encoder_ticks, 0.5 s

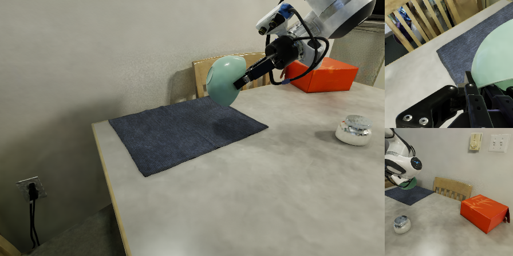R joints 3 40 5 -96 75 123 78, 689 268 165, 13 86 -50, 85 -36 -39, 7. Camera 261 637 356, 76 -41 -51, -48 -88 -1
2082,2502,2108,958,2897,3451,2931,7

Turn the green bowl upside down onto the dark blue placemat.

2034,2669,2187,1054,3044,3385,2758,0
